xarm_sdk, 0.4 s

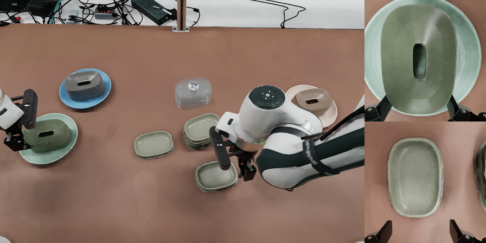R 295 -182 40, -3 -1 -100, 97 24 -3, 88. L 374 515 50, 0 0 -100, -97 -23 0, 83. Camera 0 0 802, 51 0 -86, 1 -100 1
right.set_servo_cartesian([294.5, -181.7, 40.5, -178.1, 0.1, 104.2])
right.set_gripper_position(846)
left.set_servo_cartesian([374.2, 514.8, 50.5, -179.8, -0.3, -76.9])
left.set_gripper_position(797)

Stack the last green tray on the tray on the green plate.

right.set_servo_cartesian([284.6, -190.0, 35.8, -180.0, 0.1, 103.3])
right.set_gripper_position(849)
left.set_servo_cartesian([375.2, 514.8, 41.7, -180.2, -0.1, -76.7])
left.set_gripper_position(674)
